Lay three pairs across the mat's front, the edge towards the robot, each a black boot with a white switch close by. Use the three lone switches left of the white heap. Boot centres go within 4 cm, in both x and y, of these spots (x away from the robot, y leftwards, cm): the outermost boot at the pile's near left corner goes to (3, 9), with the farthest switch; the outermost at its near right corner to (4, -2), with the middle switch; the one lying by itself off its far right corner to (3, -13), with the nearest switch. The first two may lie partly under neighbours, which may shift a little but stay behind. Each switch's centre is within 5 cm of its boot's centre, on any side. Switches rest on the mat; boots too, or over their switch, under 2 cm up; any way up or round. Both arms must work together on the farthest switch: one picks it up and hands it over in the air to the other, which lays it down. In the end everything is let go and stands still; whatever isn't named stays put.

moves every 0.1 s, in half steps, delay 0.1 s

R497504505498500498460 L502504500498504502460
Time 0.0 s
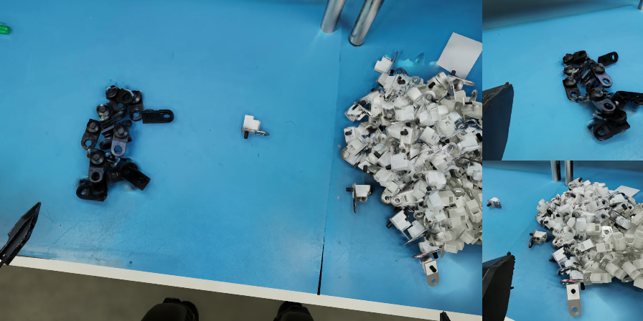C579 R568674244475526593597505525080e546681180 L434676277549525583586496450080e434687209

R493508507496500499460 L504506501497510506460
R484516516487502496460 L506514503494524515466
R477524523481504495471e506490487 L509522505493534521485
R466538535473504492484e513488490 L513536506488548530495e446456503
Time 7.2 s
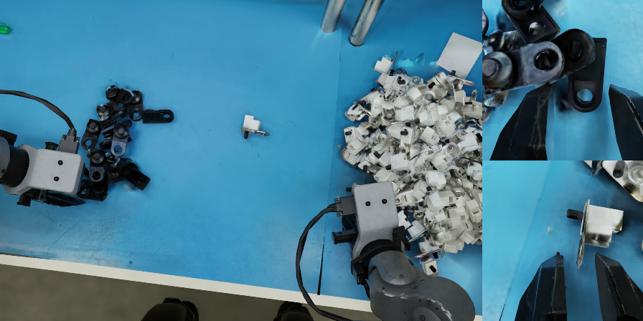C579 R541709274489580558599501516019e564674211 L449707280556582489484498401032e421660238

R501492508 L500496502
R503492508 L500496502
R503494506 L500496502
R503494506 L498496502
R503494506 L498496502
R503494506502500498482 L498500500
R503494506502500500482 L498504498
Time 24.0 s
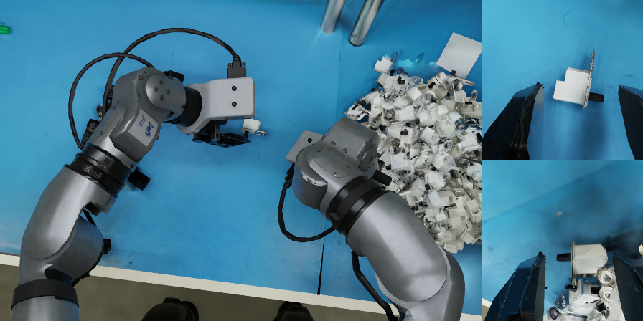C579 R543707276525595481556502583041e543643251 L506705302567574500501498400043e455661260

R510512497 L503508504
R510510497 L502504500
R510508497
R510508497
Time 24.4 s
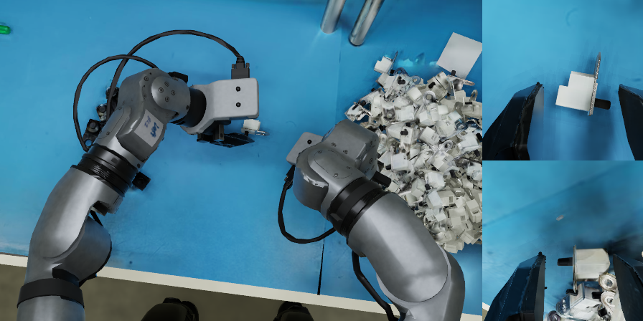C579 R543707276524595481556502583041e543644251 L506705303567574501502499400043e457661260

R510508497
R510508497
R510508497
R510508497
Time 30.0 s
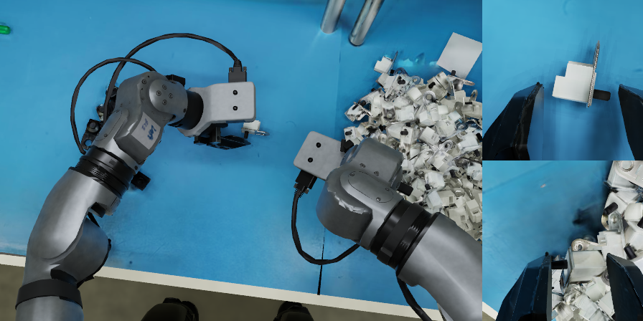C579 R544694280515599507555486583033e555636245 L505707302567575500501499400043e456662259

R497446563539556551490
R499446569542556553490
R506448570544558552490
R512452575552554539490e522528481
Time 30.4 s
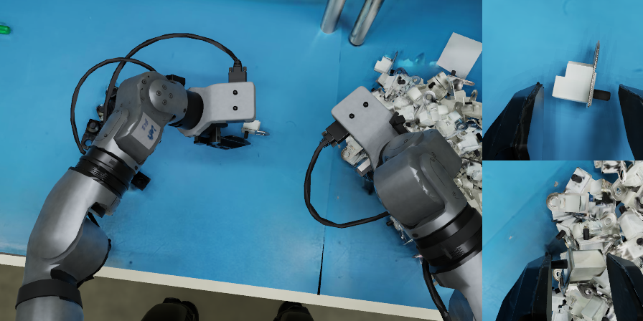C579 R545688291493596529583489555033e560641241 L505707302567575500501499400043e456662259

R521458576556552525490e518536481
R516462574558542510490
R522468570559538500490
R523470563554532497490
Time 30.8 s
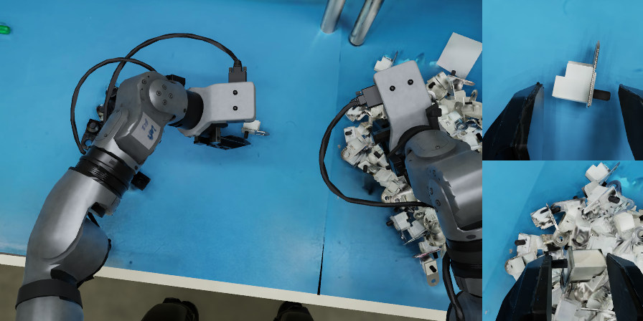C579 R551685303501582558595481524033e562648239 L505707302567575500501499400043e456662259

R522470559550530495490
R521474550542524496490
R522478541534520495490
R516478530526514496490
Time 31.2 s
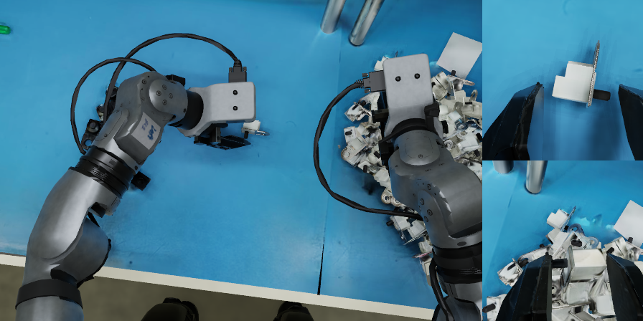C579 R554684311513567573597475505033e561655238 L505707302567575500501499400043e456662259

R509482521518510498490
R508486511512506498490
R505486505508502499490
R503486504
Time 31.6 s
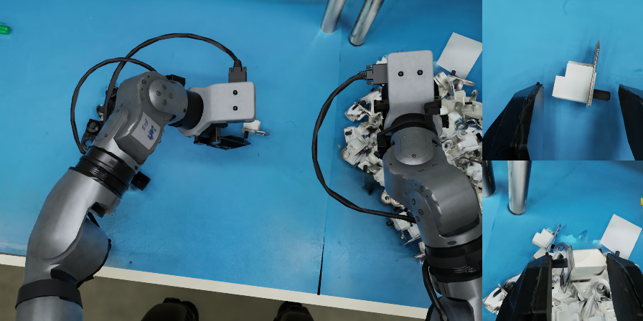C579 R556684313518562577596473499033e561657238 L505707302567575500501499400043e456662259

R501486504
R500486502
R500488502
R500488502
R501488504
R501486504
R500486502
R498488502
R498486502
R500486502
R500488502
R498488502
R498486502
R498488502
R498488502
R498488502
R498488502
R498488502
R500490502
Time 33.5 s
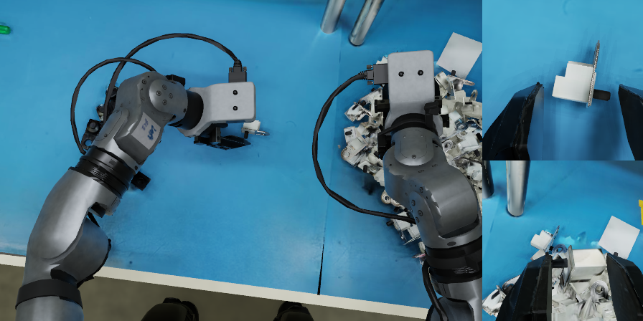C579 R555683314518561578596473499033e561657237 L505707302567575500501499400043e456662259

R500492502
R500496500
hold
hold
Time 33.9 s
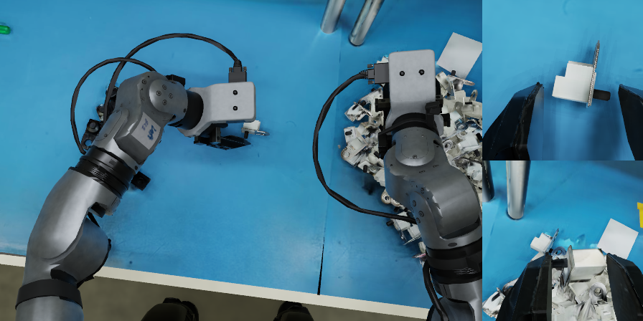C579 R555682314517560578596473499033e561657237 L505707302567575500501499400043e456662259

hold
hold
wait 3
R502502512499500496490 L500500500500500500460
R503504524501500492490 L500500500500500500460
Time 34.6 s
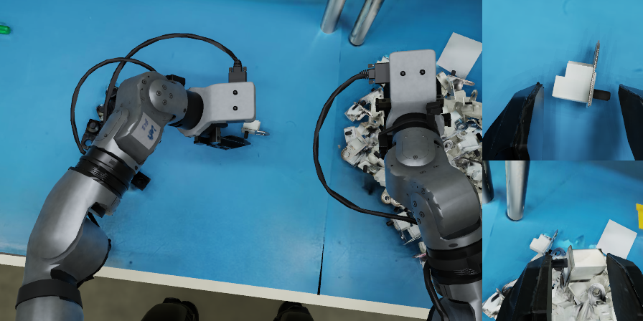C579 R556682314517560578596473499033e560657238 L505707302567575500501499400032e456662259

R507512550503500479490 L500500500500500500469
R509520567506502469490 L500500500500500500469
R513536563504502471490 L500500500500500500469
R519550550503502477490
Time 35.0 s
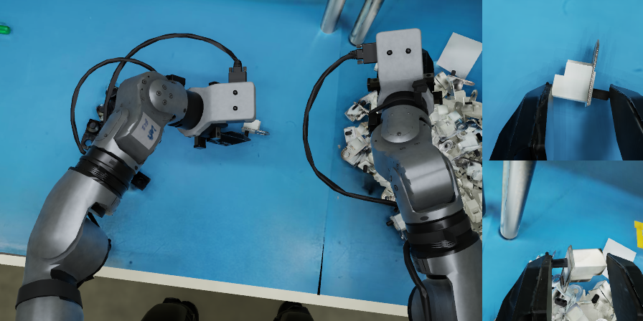C579 R555686324524556579593463498033e554656243 L505707302567575500501499400032e456662259

R517552532500502486490 L495490497
R512546525501500490490 L491482493
R510530515501500494490 L483466480
R508518511503498494490 L480456471
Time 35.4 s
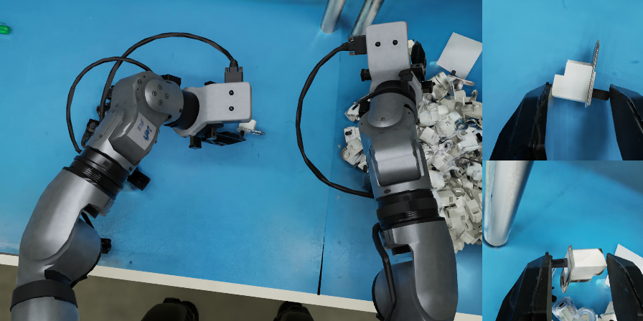C579 R557695328527555579592460496033e547657247 L502705301565576501501500400032e451662258

R503504508503498494490 L474452443499494496490
R497496506501496494490 L473456421499490494490
R495492505499496494490 L458466399499488496490
R495492505499496496490 L452472390501488494490
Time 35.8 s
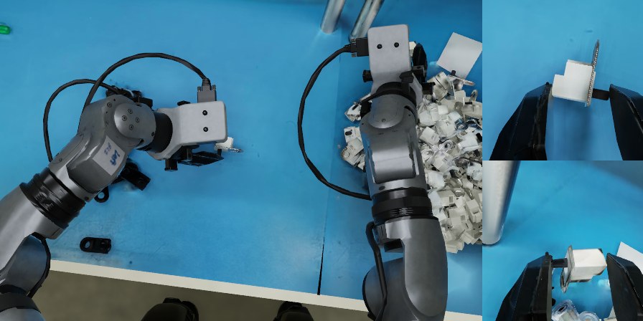C579 R558697328528554579591460496033e545658248 L493701290564576505509499400032e436661251

R497494505 L446484399503490494490
R496496503 L450490414503492494490
R496494503501498494490 L459498439505494493490e449498426
R493492505501496494490 L465504452507494493490e460498433
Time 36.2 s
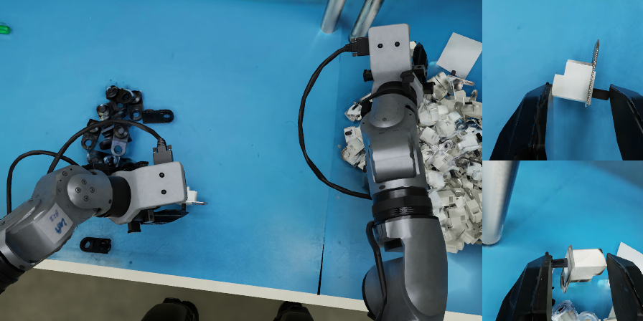C579 R558696328528554579591460496033e545657248 L482702272564576508516497401032e422661238

R496496503499498494490 L479512477509496495490
L485520496510498499490
R496498503 L497518505508500497490
R494496503 L495522505
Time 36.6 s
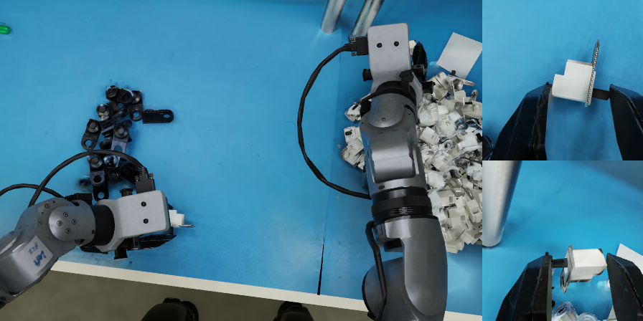C579 R558697328528554579591459495033e545657248 L479705269566574511517499401032e418661231

R494494503499496496490 L494514503
R495492505501496496490 L494508503
R496494503499496496490 L494504501
R498496502 L494504501
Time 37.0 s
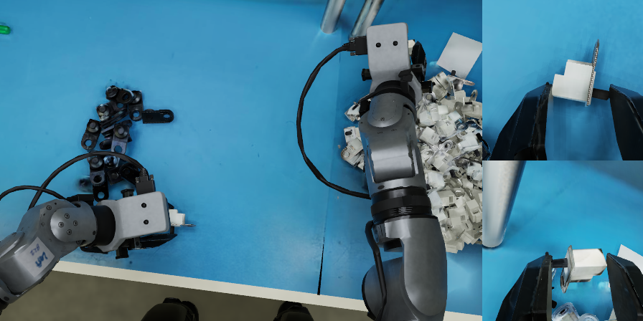C579 R558696329528554579591459496033e545657248 L479707269567574511517500401032e418662231

R496498503 L494504501
R496498503 L494502501
R496496503501498494490 L494502501
R495494505501496494490 L494502501
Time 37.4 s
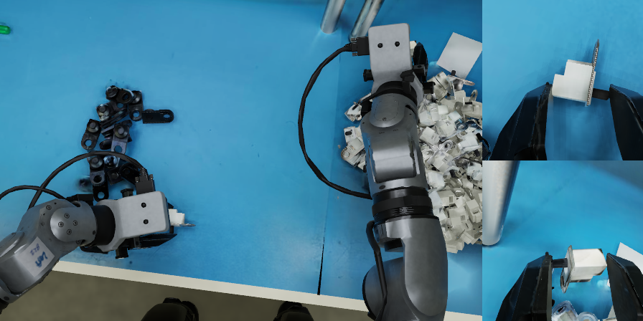C579 R558697328528555579591460496033e545657248 L479707269566574511517500401032e418662231

R493494505501496496490 L494502501
R496498503 L494502501
R494496503 L494502501
R494496503 L494502501
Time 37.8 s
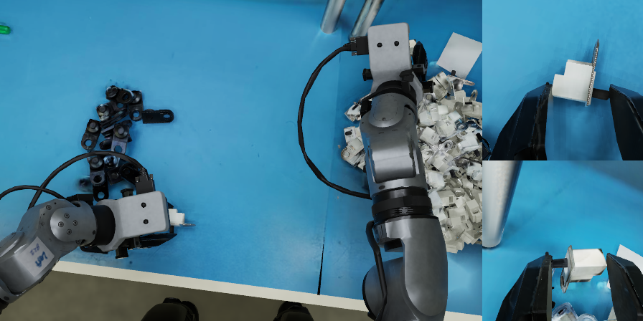C579 R558696329528554579591460496033e545657248 L479707269566574511517500401032e418662231

R494498503 L496500501
hold
hold
R496498503
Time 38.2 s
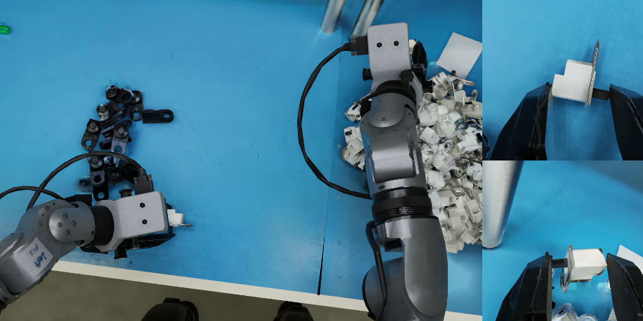C579 R558696329528554579591460496033e545657248 L479707269566574511517500402032e418662231

R496498503
R496496503
R496496503
R496496503
R496496503
R494496503
R496496503
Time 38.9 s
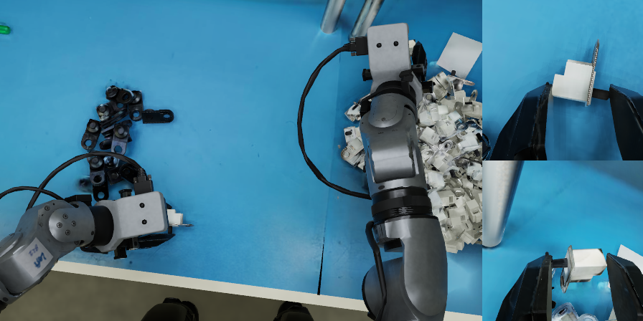C579 R558696329528554579591459496033e545657248 L479707269566574512517500402032e418662231

R496496503
R496496503
R500504502498500498490 L500500500500500500514
R503512504 L500500500500500500510
R505514503 L500500500500500500507
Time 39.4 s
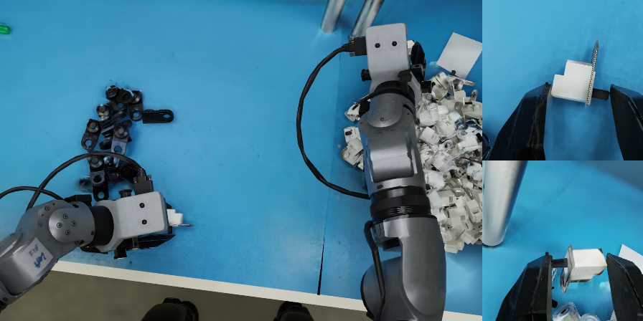C579 R557698329527555579591459497033e543657248 L479707269566574512517500402042e418662231

R506512503
R505504503 L494494501
L490486499
L480466503
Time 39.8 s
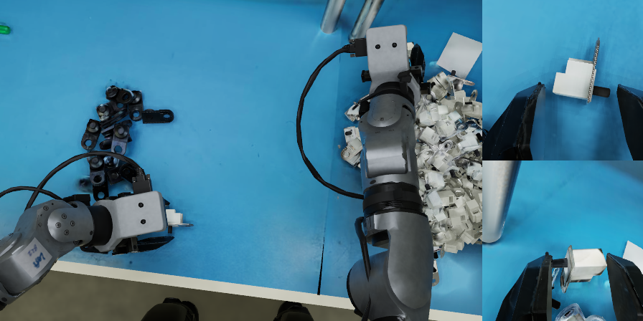C579 R559700329528555579591460496033e541657249 L477707269565575513518501402042e418661230

R498496502 L479450507500502498500
R496496503 L482444533498506502500
R496496503 L491444552499510504500
L489456582495508509500
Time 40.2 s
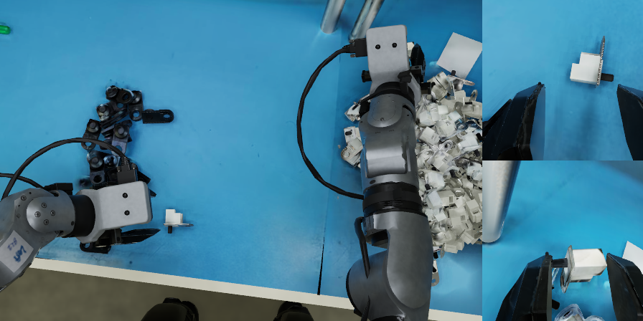C579 R558699329528555579591459496033e541657249 L475696275565575511514503401042e418656234

L481476596492508513500
L478496604492508515500
L473516599494510515500
L476526586496510513500
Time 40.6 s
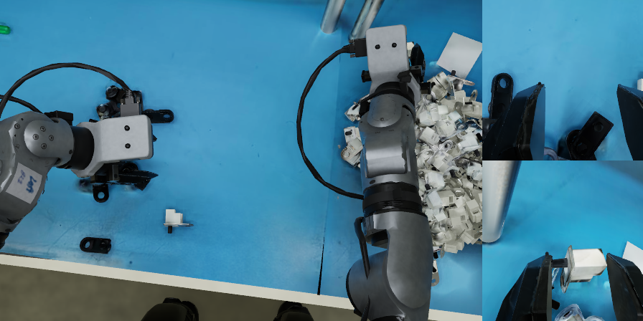C579 R558699329528555579591459496033e541657249 L474692292562578505506501400042e427656247

L477526578498508512500
L478520562497506510500
L481516551499504508500
L482512533499504506500
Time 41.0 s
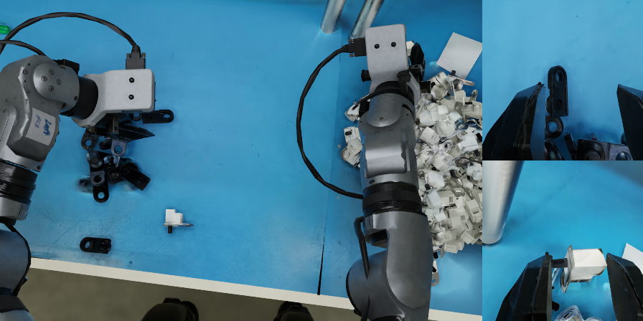C579 R558699329528555579591458497033e540657249 L473695304559581501501500400042e438656256

L487508522
L489502512
L495498505
L498496502
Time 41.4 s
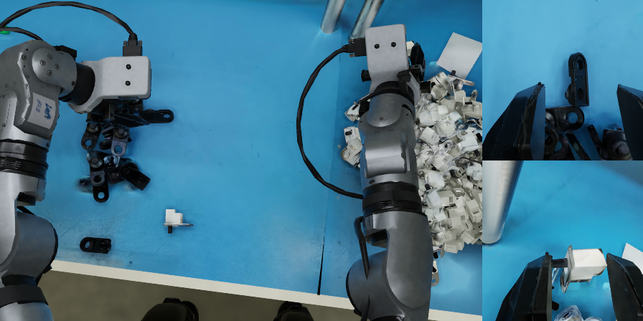C579 R558699329528555579591458497033e540657249 L471697306558582500501499400042e444655259

L502494502
L502494502
L504494501
L504494501
L504494501
L502494502
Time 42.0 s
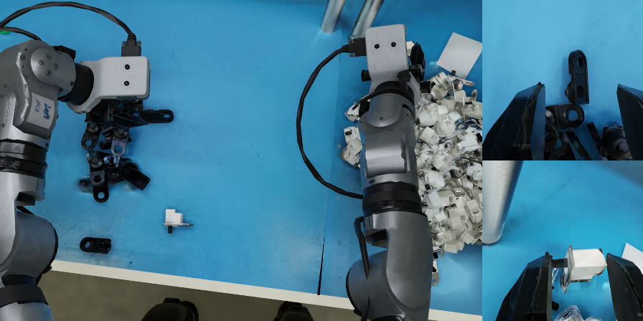C579 R558699329528555579591458497033e540657249 L471697306558582500501499400042e444655259

L502494502
L502494502
L502494502
L502494502
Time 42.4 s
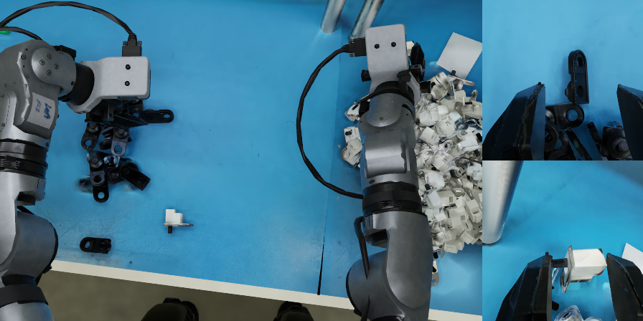C579 R558699329528555579591458497033e540657249 L471697306557582500500499400042e444655259

hold
hold
hold
hold
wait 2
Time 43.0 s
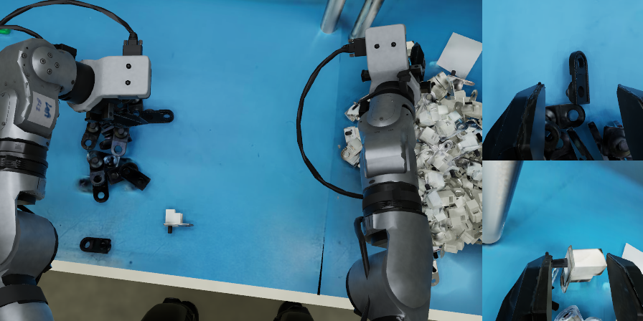C579 R558699329528555579591458497033e540657249 L471696307557582500500500400042e444655259

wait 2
R492502499498498500490 L506508499500498500495
R486504500500496500490 L510516499500498500495
R472504502502492500490 L520532499500496500500
R464506501502490500490 L526544498498494500500
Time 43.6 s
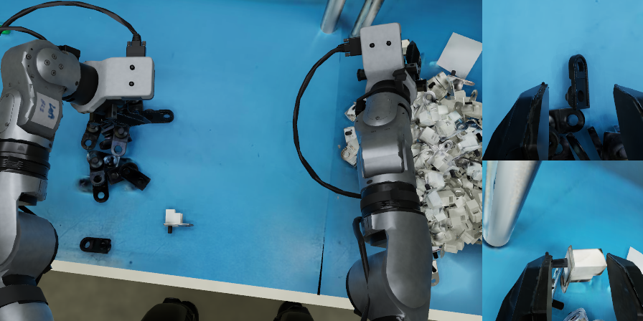C579 R555699330526554580591458499033e541657249 L472698307557582500501500400037e445656259

R459506498500488502490 L528544498
R455506496501486506490 L522538499
R455504494502486512490 L512528500
R453506492500488516490 L504524499
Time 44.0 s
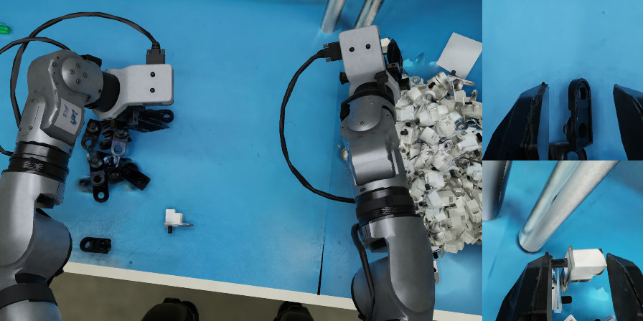C579 R548699330519553583591458506033e543659248 L477704306557582500503499400037e447658259

R452504490499490518490 L500516500
R452504490497492521490 L498512498
R456504490495496525490 L496508499
R456506490494498529490 L498506498
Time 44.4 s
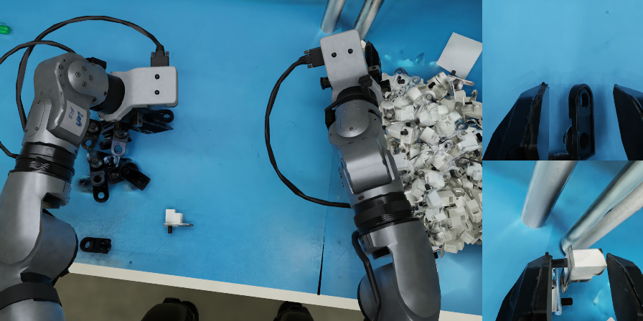C579 R539698329508555583593466512033e544661247 L478706306557582501503499400037e448659259

R466506491493500525490 L496504499
R475506493495500519490 L496504499
R487506494496500513490 L496506499
R492506497497500508490 L498506498
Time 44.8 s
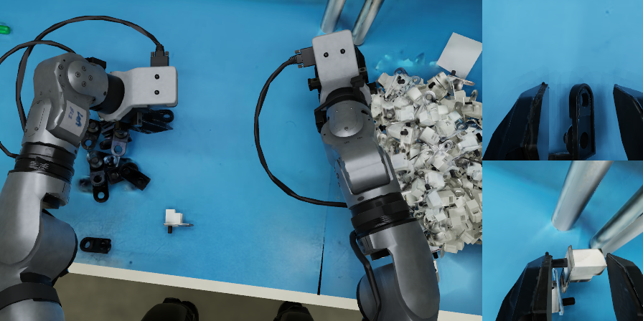C579 R535699328503557582596475514033e544661246 L478706306557582501503499400037e448659259

R494504497499500508490 L496506499
R500504498499502506490 L498506498
R500502498499502506490 L498506498
R502502498499502506490 L498506498
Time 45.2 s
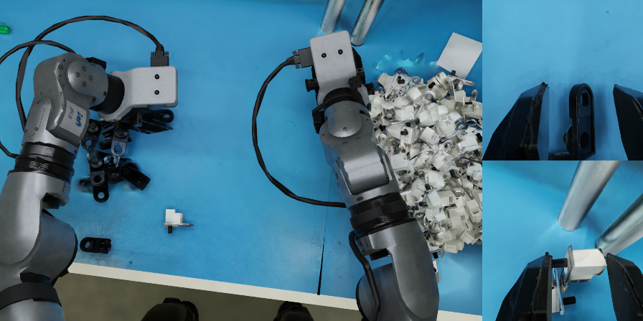C579 R534699328502557582596476515033e544661246 L478706306557582501503499400037e448659259

R502502498499502506490 L498506498
R500502498499502506490 L498506498
R500502498499502506490 L498506498
R502502498499502506490 L498506498
R500502498501502506490 L498506498
L498506498
L498506498
R502502500499502506490 L498506498
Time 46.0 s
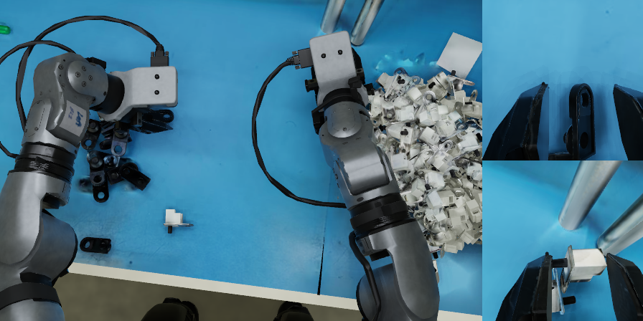C579 R534699327502557582596476515033e544661246 L478706306557582501503499400037e448659259

R502502500499502506490 L498506498
L498506498
L498506498
L498506498
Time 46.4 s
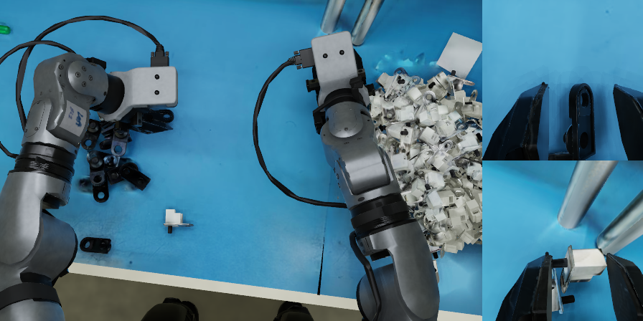C579 R535699327502558582596477514033e544661246 L478706306557582501503499400037e448659259

L498504498
hold
hold
hold
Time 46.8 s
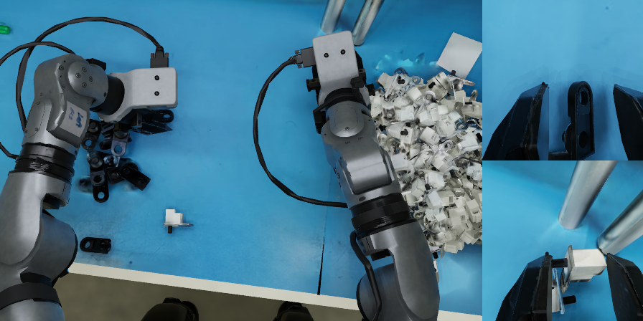C579 R535699328501558582597479514033e545661246 L477706306557582501503499400037e448659259

R502490498
R503480495
R496470482496494499490
R490466471490490499490
R472474441480476499490
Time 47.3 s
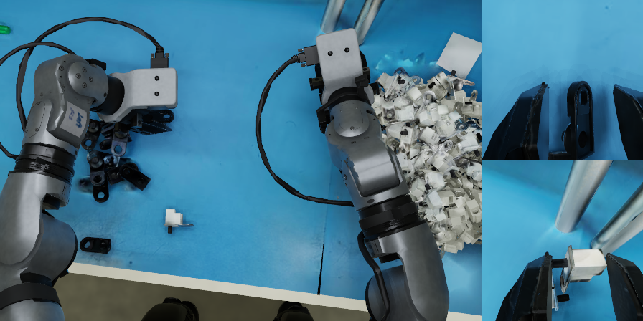C579 R535694326499559581596478516033e548660245 L477706306557582500503499400037e448659259

R458486419469464498490
R442490391462452499490
R432494374454444500490
R432494374456446500490
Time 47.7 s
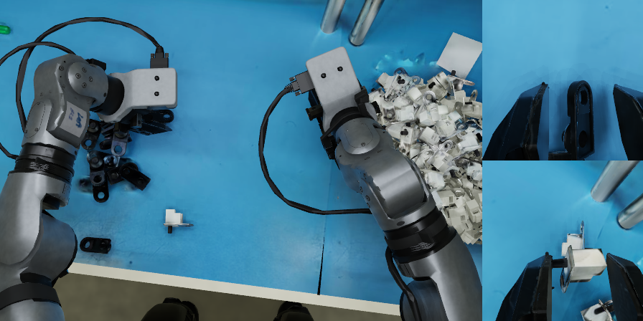C579 R528691309482574565589484543033e555656243 L477706306557582501503499400037e448659259

R439494383458450500490
R450502400464456499490
R460506415467462498490
R471510433475470491490
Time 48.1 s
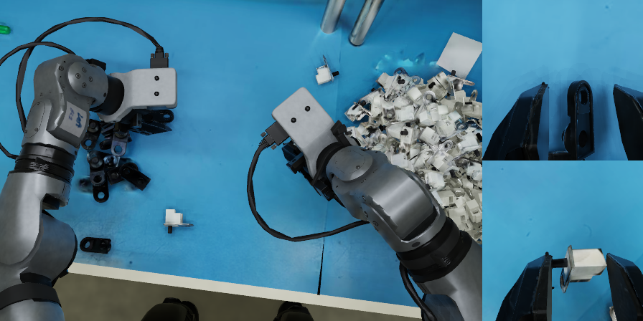C579 R518690292467585540573496569033e558651243 L477706306557582501503499400037e448659259

R481510448480474487490
R481516452482472472490
R479520448482466460490
R480528444482458444490e437458541
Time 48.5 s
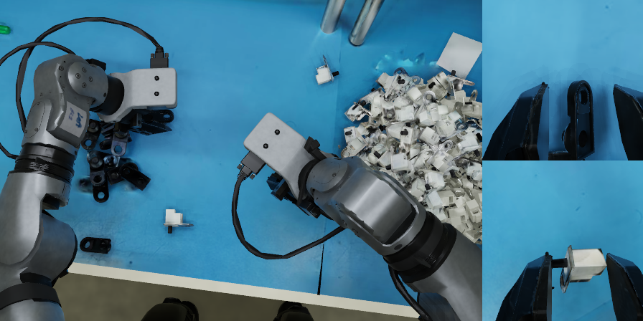C579 R512692283472593524557495582033e552646246 L477706306557582501503499400037e448659259

R486536441481456436490e421452541
R488540443481458436490
R495544448482464440490
R501536462485472450490
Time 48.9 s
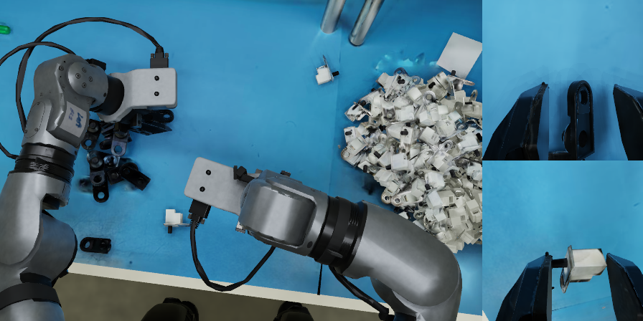C579 R506696273502599513526487596033e538640252 L477706306557582501503499400037e448659259

R504530471488476455490
R508524485493484467490
R510520499498488474490e451482497
R506530501500496486490e469494498
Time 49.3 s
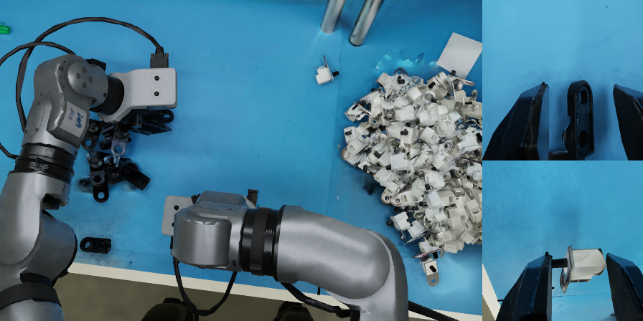C579 R505701268522597508508490599033e526638254 L477706306557582501503499400037e448659259

R502540498499500492490
R503538495
R506526501
R507514505
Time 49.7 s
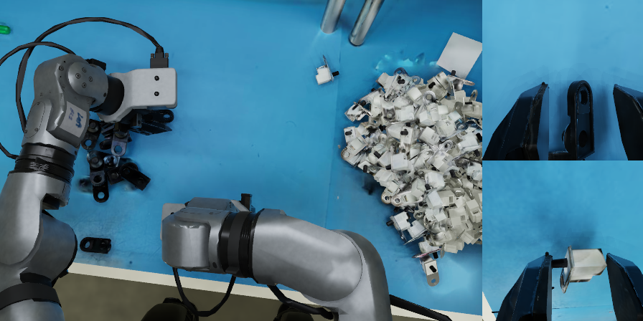C579 R505706267524597507507491599033e523638253 L477706306557582501503499400037e448659259

R505508503e498496500
R505504503e498494500
R505502503
R505502503
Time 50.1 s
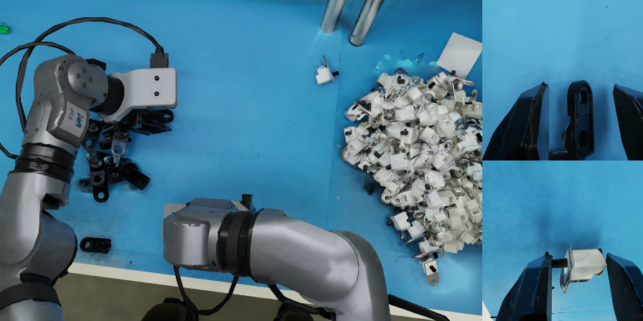C579 R505707267524597507507491599033e522638253 L477706306557582501503499400037e448659259

R505500505
R505500503
R505500503
R505500503
R505500505
R505500503
R505500503
R505500503
R505500503
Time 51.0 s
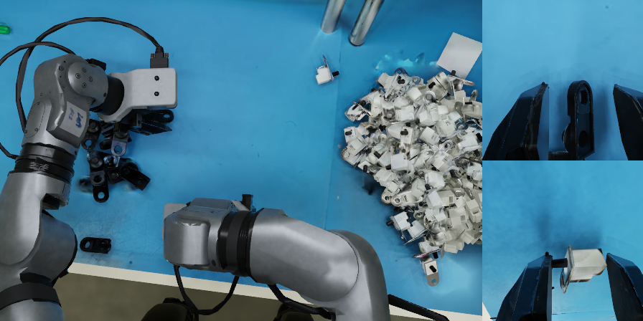C579 R505707267524597507507491599033e522638253 L477706306557582501503499400037e448659259

R505500503
R505500503
R505500503
R505500503
R505500503
R502500502
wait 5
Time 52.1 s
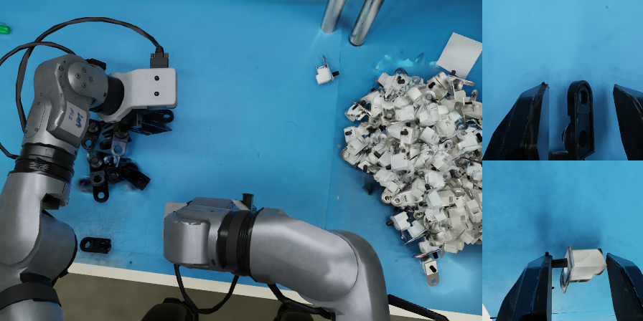C579 R505707267525597507508490599033e522638253 L477706306557582501503499400037e448659259

hold
hold
R500504500500502500514 L500500500500500500463
R500506500500502500511 L498502500500500500463
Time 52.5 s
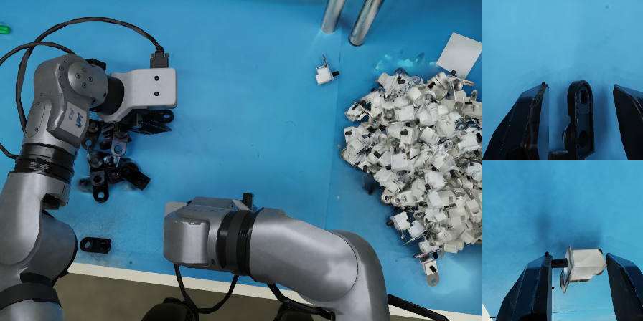C579 R505707267525596508508490599033e522638253 L477706306557582501503499400022e448659259

R502504500500500502508 L498502500500500500478
Re500492500 L496502503500498500494
R498492498e496480499 L496502503500496500495
R495482497 L496502503500496500495
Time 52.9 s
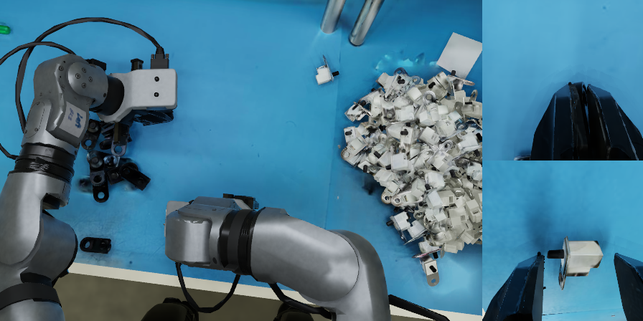C579 R506707268525597508508490599042e522637253 L477706306557582500502499400006e448659259

R498468498
R500458498 L496502503
R502460502501508506500 L496502503
R506472503502512512500e520466495 L496502503
